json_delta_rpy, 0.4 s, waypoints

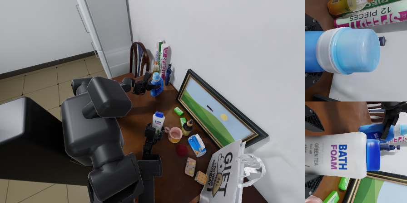R 309 16 131, 65 65 -39, 71 -71 -1, 83. L 504 364 170, 86 26 -44, 29 -96 0, 57. Camera 89 -313 949, 29 53 -80, 88 -47 0

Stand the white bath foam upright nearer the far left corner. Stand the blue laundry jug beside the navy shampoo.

{"right": {"position": {"x": 6.3, "y": 106.5, "z": -9.7}, "rotation": {"roll": 16.5, "pitch": -16.5, "yaw": -9.8}, "grip": 0.40}, "left": {"position": {"x": 61.1, "y": 105.5, "z": -18.3}, "rotation": {"roll": -0.2, "pitch": 0.7, "yaw": 12.3}, "grip": 0.17}}
